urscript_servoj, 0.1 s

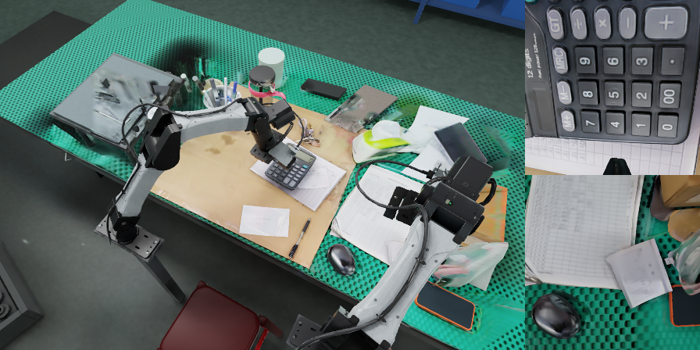R joints -12 76 98 -84 -6 -11, 273 -373 308, 48 -1 -88, -1 -100 0, 98. L joints -34 129 115 -60 1 66, 416 47 88, 22 -16 -96, -96 15 -24, 0. Camera -176 -231 958, 49 26 -83, 47 -88 0
servoj([-0.2172, 1.3290, 1.7169, -1.4655, -0.0989, -0.1836]) # right
rq_move(0) # right
servoj([-0.5945, 2.2510, 2.0032, -1.0505, 0.0091, 1.1503]) # left
rq_move(255) # left

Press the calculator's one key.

servoj([-0.5973, 2.3257, 1.9949, -1.0423, 0.0087, 1.1456]) # left
